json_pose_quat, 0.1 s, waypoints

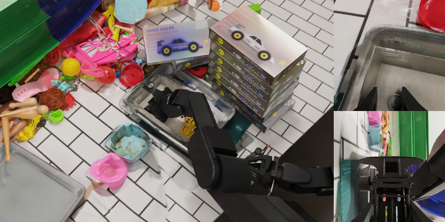R 299 -7 84, 87 50 0, 0 0 100, 35. L 667 45 27, 68 25 -69, 34 -94 -1, 26. Camera 122 459 1151, 38 -34 -86, -67 -74 0
{"right": {"position": [0.299, -0.007, 0.084], "rotation": [0.354, 0.355, 0.613, 0.611], "gripper": 0.035}, "left": {"position": [0.667, 0.045, 0.027], "rotation": [0.073, -0.905, -0.157, -0.389], "gripper": 0.026}}

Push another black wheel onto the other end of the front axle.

{"right": {"position": [0.300, -0.007, 0.085], "rotation": [0.354, 0.354, 0.613, 0.611], "gripper": 0.000}, "left": {"position": [0.663, 0.039, 0.023], "rotation": [0.065, -0.909, -0.159, -0.380], "gripper": 0.028}}
